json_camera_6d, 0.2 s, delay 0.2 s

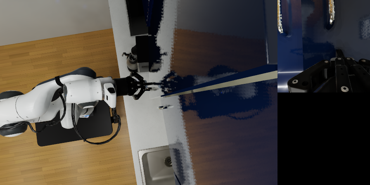R 48 -39 624, 92 -12 38, -14 -99 4, 0. Camera 1394, 0 -7 -100
{"arm": {"position": [0.048, -0.039, 0.624], "rotation": [-0.367, 0.091, 0.926, -0.144, -0.989, 0.040], "gripper": 0.000}}

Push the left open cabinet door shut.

{"arm": {"position": [0.099, -0.043, 0.616], "rotation": [-0.341, 0.123, 0.932, -0.165, -0.984, 0.069], "gripper": 0.000}}
